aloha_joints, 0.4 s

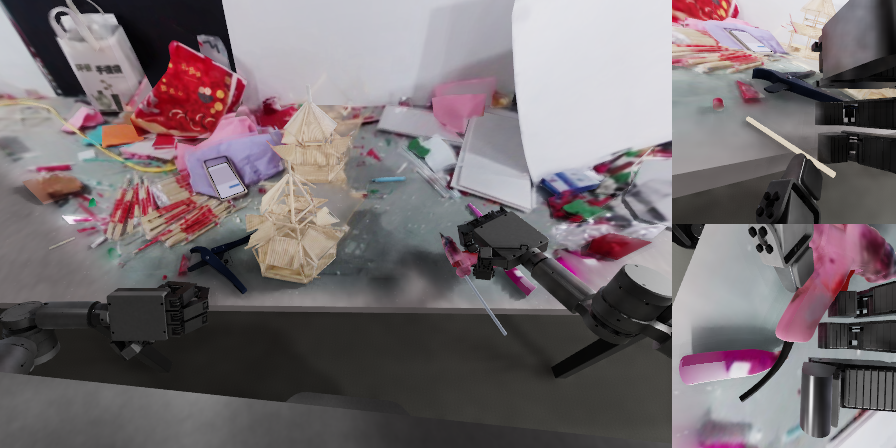R joints -81 58 -139 103 132 24 65, 517 -286 41, 1 1 -100, -100 7 -1, 23, tips -60 -75 128, -67 -110 133, -37 -113 121, -6 -90 64. L joints -82 -53 -101 61 -119 -105 -11, 356 376 2, 61 4 -79, 39 -88 25, 10, tips -58 97 113, -55 109 109, -31 132 119, -11 105 32. Torso joints 0. Base. Head 5 50. Camera 61 6 679, 64 7 -77, 9 -100 -1
[-1.425, -0.933, -1.760, 1.073, -2.072, -1.836, -0.186, 0.07, -0.058, 0.097, 0.113, -0.055, 0.109, 0.109, -0.031, 0.132, 0.119, -0.011, 0.105, 0.032, -1.422, 1.016, -2.431, 1.796, 2.297, 0.418, 1.141, 0.19, -0.060, -0.075, 0.128, -0.067, -0.110, 0.133, -0.037, -0.113, 0.121, -0.006, -0.090, 0.064, 0.000, 0.000, 0.000, 0.000, 0.088, 0.872]

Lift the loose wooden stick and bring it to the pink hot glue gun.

[-1.425, -0.933, -1.760, 1.073, -2.072, -1.836, -0.186, 0.00, -0.058, 0.098, 0.110, -0.054, 0.107, 0.107, -0.027, 0.119, 0.111, -0.011, 0.105, 0.032, -1.422, 1.015, -2.431, 1.797, 2.297, 0.418, 1.141, 0.08, -0.059, -0.075, 0.129, -0.067, -0.110, 0.133, -0.037, -0.114, 0.121, -0.006, -0.090, 0.064, 0.000, 0.000, 0.000, 0.000, 0.087, 0.871]
